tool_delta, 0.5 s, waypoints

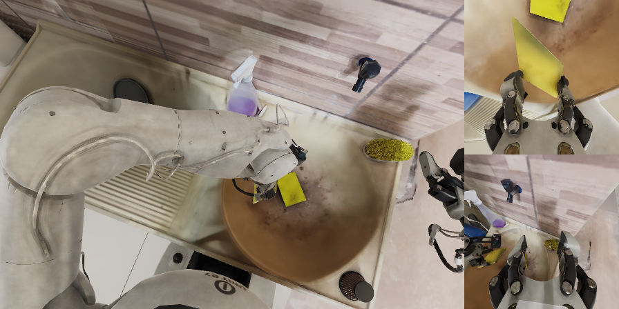R 379 437 114, -8 31 95, 100 -1 9, 62. L 75 696 91, 5 99 -13, 50 -14 -86, 63. Camera 705, 0 97 25, 100 0 0

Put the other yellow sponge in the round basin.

R500500500500500500499 L525568592482500537494
